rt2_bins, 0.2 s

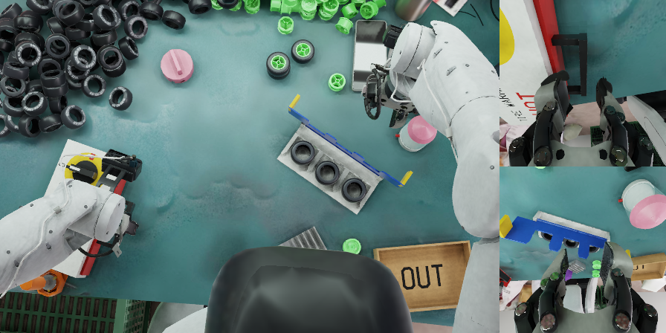R 487 -195 163, -7 9 -99, -23 -97 -7, 44. L 247 293 84, 0 0 -100, -27 -96 0, 33. Camera 167 31 1299, 17 1 -99, 7 -100 0

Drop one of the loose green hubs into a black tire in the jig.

0 143 138 126 125 115 140 159 128 128 128 128 128 128 182
